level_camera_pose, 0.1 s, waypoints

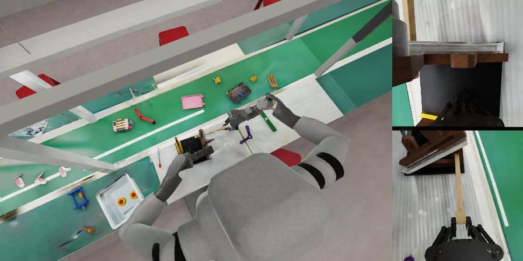R 175 962 315, -67 70 -23, -32 0 95, 18. L -18 993 167, 16 93 34, 37 26 -89, 4. Camera 1014, 0 96 29, 100 0 0
R544740329433570477468500595018 L496748292516593534537526411004

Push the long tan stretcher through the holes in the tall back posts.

R540740328433571478469500595013 L495749291515593533537525411006
